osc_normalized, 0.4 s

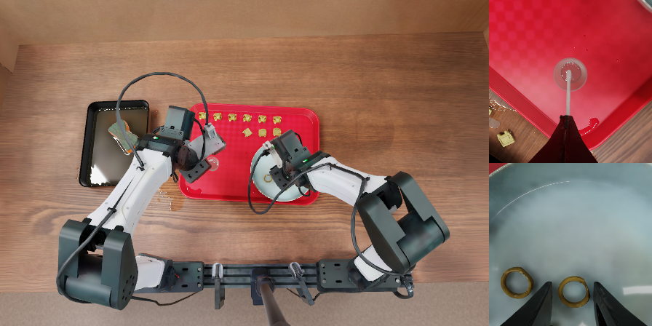R 280 -72 24, 27 16 -95, 55 -83 2, 33. L 286 156 104, 20 -18 -96, -79 -61 -5, 2. Camera 15 30 928, 31 1 -95, -2 -100 -1

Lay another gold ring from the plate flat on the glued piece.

[0.000, 0.000, 0.000, 0.000, 0.000, 0.000, 0.27, 0.031, -0.008, -0.164, 0.021, 0.076, 0.000, 1.00]
